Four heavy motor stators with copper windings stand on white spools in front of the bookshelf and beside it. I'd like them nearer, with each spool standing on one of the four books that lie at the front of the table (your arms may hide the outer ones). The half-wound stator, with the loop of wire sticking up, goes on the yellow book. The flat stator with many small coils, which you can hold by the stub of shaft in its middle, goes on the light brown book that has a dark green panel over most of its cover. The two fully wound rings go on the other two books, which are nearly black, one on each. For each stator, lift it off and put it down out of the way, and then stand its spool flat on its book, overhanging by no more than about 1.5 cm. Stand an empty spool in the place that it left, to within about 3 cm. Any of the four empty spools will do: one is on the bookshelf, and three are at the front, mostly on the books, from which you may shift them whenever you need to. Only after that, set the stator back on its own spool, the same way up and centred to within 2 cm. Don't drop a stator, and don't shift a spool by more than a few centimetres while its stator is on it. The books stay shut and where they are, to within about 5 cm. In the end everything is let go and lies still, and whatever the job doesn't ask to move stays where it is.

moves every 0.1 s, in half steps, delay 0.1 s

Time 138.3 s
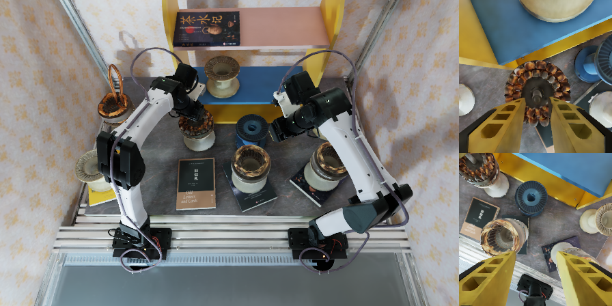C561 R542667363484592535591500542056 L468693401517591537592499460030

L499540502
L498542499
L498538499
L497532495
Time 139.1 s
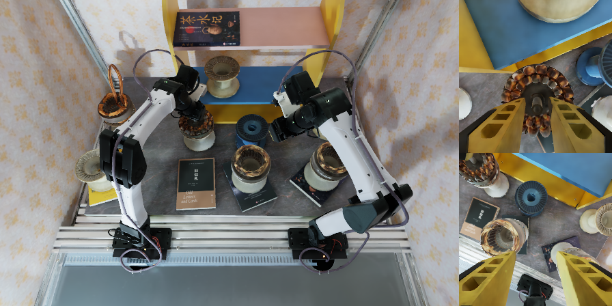C561 R542667363484592535591500542056 L468696403517591537592499460030

L496520492
L497510497
L498504499
hold
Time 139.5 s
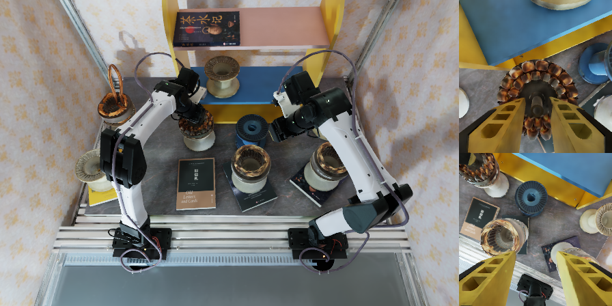C561 R542667363484592535591500542056 L468698402516592536592499460030

hold
L500500500498500499470
L501502498498500499470
L498500499500500500487
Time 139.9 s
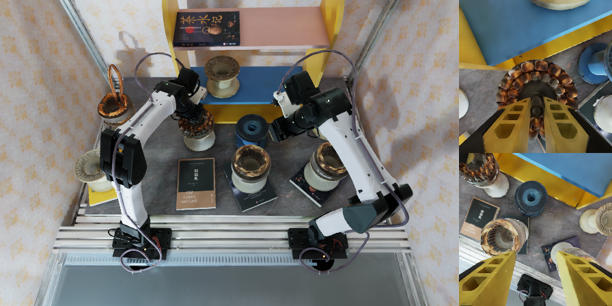C561 R542667363484592535591500542056 L468699402517592536592499460015

L498500499500500500486
L498500499500500500486
L499480497
L499458496
L499438489
L499418483
L498420482
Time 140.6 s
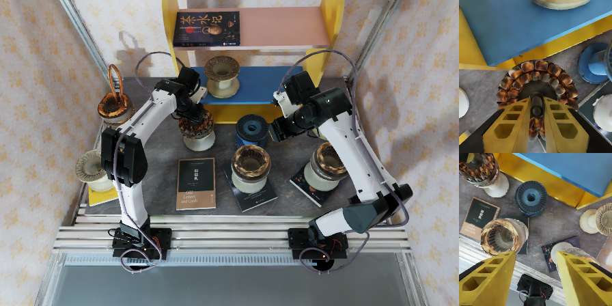C561 R542667363484592535591500542056 L468698402515593533592499460015

L499422485505500497490
L502422494512500496490
L505422504515500492490
L508420509518500491490
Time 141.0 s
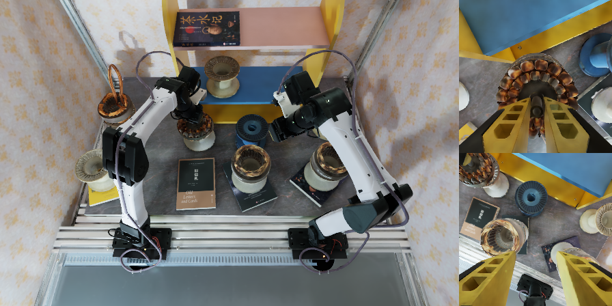C561 R542667363484592535591500542056 L467698399513595528592499461015

L508420509518500491490
L509422511520500492490
L513424519522500491490
L514428528527500490490
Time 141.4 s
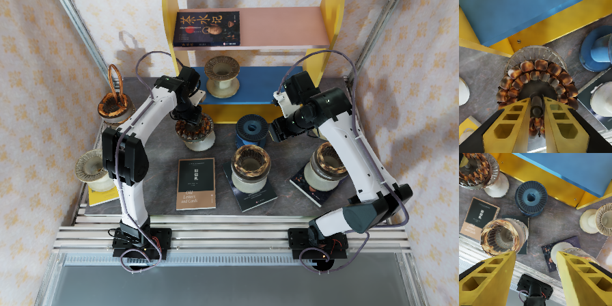C561 R542667363484592535591500542056 L466697396512596524592499461015

L513436530525500489490
L507450522520500490490
L503460516517500493490
L502466511515500494490
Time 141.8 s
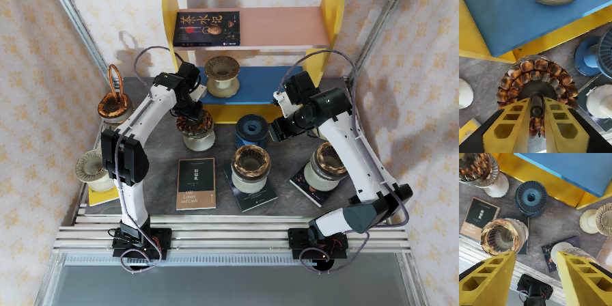C561 R542667363484592535591500542056 L468692398514595529592499460015

L502474511512500496490
L501484509508500496490
L501496509
L502504507
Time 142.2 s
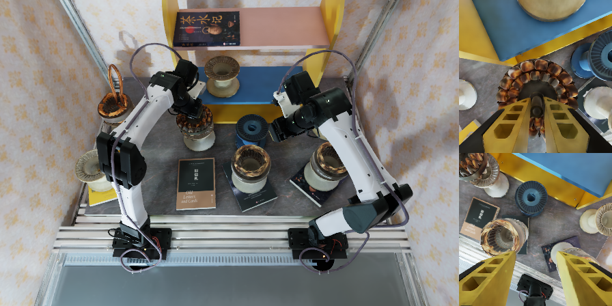C561 R542667363484592535591500542056 L468688399516593534592499460015

L500506506
L501506504
L501506504
L503506503
L501506503
